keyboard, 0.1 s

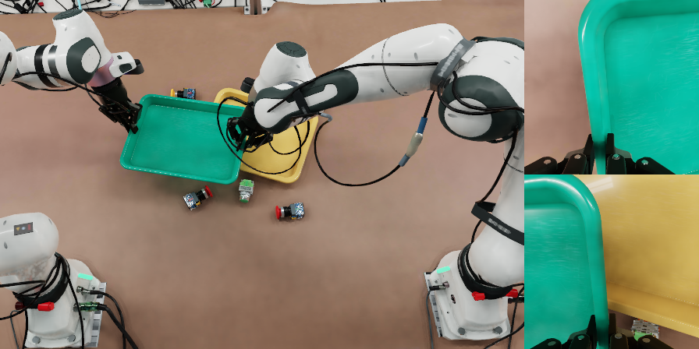R -81 1067 596, -37 91 -19, 93 33 -18, 14. L -394 1054 654, 18 94 -29, 94 -25 -24, 14. Camera 1168, -2 90 43, 100 2 0

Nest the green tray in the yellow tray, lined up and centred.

R> d21 w3 e1 x14 L> d22 w8 e1 x13
